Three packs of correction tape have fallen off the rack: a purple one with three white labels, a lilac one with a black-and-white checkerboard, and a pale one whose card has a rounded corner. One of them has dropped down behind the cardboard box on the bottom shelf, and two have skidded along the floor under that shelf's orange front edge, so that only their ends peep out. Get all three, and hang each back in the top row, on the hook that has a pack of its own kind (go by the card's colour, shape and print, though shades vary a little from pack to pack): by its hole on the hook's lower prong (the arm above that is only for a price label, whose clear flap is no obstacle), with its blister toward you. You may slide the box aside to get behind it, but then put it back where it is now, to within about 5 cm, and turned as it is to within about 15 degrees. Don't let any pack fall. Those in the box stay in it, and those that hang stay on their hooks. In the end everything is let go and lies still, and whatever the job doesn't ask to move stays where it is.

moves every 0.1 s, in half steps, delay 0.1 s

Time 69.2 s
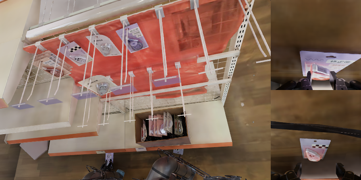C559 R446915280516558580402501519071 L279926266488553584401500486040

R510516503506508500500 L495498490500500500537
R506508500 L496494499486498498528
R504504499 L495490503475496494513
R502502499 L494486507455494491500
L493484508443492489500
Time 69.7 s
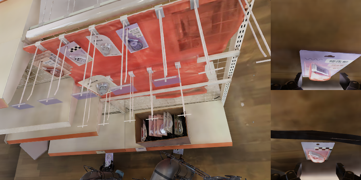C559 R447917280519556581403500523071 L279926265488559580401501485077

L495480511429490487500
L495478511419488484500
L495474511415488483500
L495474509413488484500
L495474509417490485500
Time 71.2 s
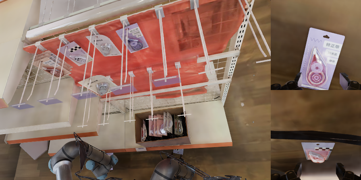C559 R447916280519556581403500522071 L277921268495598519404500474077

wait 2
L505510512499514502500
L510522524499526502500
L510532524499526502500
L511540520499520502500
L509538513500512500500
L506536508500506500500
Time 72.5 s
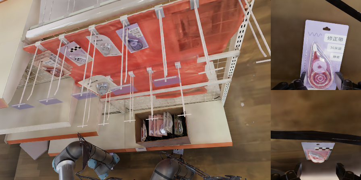C559 R447916280519556581403500523071 L278927272496598519401499484049

L503504497498500499460
L502496492498500499460
L503490489498500499460
L502476480
L502464471
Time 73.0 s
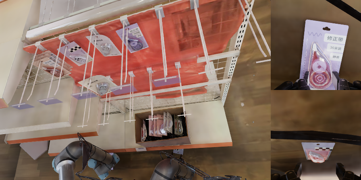C559 R447916280519556581403500523071 L279926271496598519401499484049

L501446463
L502432452
L501424448
L502422446
L502440459
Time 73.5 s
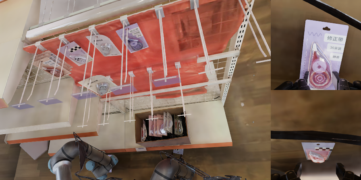C559 R447916280519556581403500523071 L279917265496598519401499484049

L500458471
L501476484
L500488492
L501494496
hold
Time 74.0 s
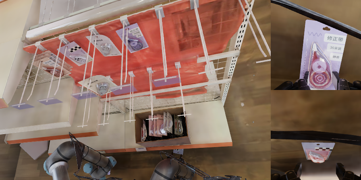C559 R447916280519556581403500523071 L279913262496598519401499484049

hold
hold
hold
hold
R511516518500490500486 L500472494502496499490
R521532534502480501486 L498444485503494497490
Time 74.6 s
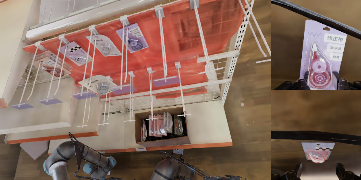C559 R447917280519556581403500522071 L279912262496598519401499484049

R533548552502472501486 L502400471504488493490
R539558564504464501490 L503366461505484489490
R535554579504470501500 L508334452505480485490
R527544590504476501500 L512310447503480482490
R519530583504486499500 L519296445498484480490
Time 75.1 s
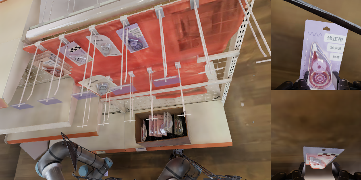C559 R452925289506556583400499508057 L279895257499598521403504477049

R511518574502492499500 L525288445494490479490
R507510561 L535284448485504481490
R505504547 L544282453478516483490
R503502532500500500460 L555284462469530486490
R502502521500500500460 L566284470461542492490
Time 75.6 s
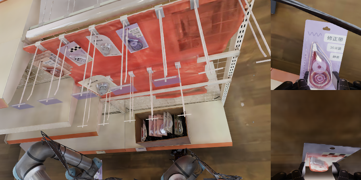C559 R453927299504555584400500505057 L284859249510599512403512478049

R500500513500500500460 L579290480454554499490
R500500506 L589292487449564503490
R501500504500500500460 L601302497445576509490
R499500502500500500469 L610308504442582512490
R500496494500500500469 L617322512443588516490
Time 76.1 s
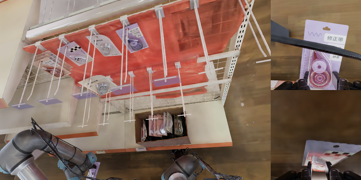C559 R453927300504555584400500505030 L296832249509599486401509505049

R501492484500500500469 L620332517443592516490
R501492461 L625344521444594519490
R501492442 L628354526446596519490
R501492415 L630362527451598519490
R501494392 L631370529452600519490
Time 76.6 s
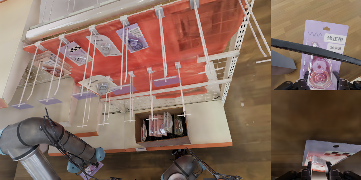C559 R454926295504555583400500505030 L315807252487590459413509549049

R502496375 L635376530455602518490
R502500367 L637380531456602516490
R505502374 L639380529456602514490
R504502384 L643380531456602514490
R503502407 L650376529457602512490
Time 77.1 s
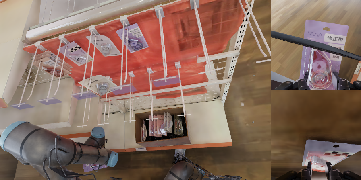C559 R454926277504555583400500505030 L336789257457578454448520583049

R501502427 L658370529459602513490
R500502452502500501540 L663364526463600512490
R500502471502500501540 L668360524465598512490
R500500485502500501540 L670356518469592512490
R500500494500500500540 L671354514474588511490
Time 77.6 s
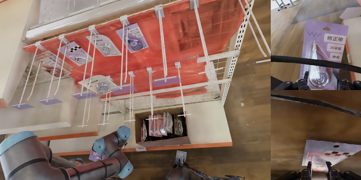C559 R454927268504555584400499505038 L360770262432566469493536593049

R499494502479500502534 L668348511483580509490
R499490510460502502519 L667346507491574508490
R497484518436504506500 L664340503502566507490
R495478524419504507500 L661338500511562503490
R494474527408506508500 L657334499521558500490
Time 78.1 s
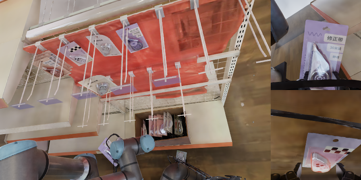C559 R455926269504573569400500506073 L387745264421562498530541586049

R494470527401506510500 L653330498526556495490
R494468527403506510500 L651328499528556492490
R494470525405506511500 L647324498531556488490
R497474518429504508500 L643322503529558486490
R498480512452504506500 L641318505528562483490
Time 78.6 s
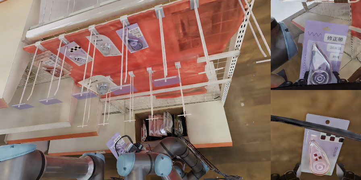C559 R454923273503595530400500509073 L408722264427563526553529580049

R498486506474502505500 L638316512525566485490
R499492504487500502500 L635314516524568484490
R499496504 L632312521523568486490
L630310527522568488490
L624306531524566489490
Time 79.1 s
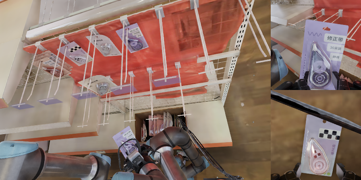C559 R454922274501598519400499509073 L430692267449563559581513557049

L621304536525564487490
L611302546530558484490
L604300556534554479490
L589308571540548479490
L578316582542542479490
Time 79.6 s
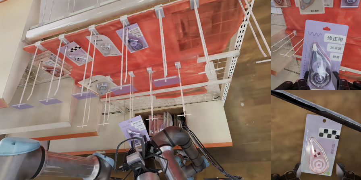C559 R454922274501598518400499509073 L445666273472556578594500533049

L555342588541534483490
L538364589538526486490
L522406567528518492490
L511438545518510495490
L505466526511506497490
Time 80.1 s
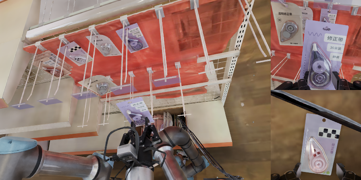C559 R453922274501598519400499509073 L452646285489542590598488518049

L502482513504504499490
L502490507
L501496502
hold
hold
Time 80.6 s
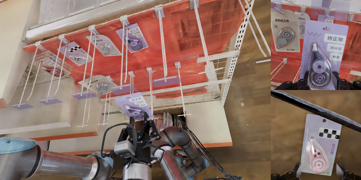C559 R454922274501598519400499509073 L452643287490540591598488516049

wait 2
R500512508 L499488510502498499490
R499526516501500502500 L497476518
R499534518 L496464528
R499536516 L494456534
R498534512 L495462536
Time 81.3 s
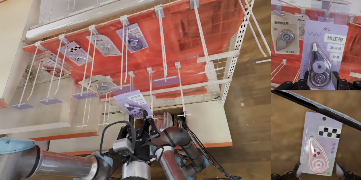C559 R453925276500598519400499509073 L452640289490539591598487516049

R500530508 L497472539
R500522506500500500460 L499484539
R499516504500500500460 L499494537
R499510502500500500460 L498500535
R499506502 L497506532
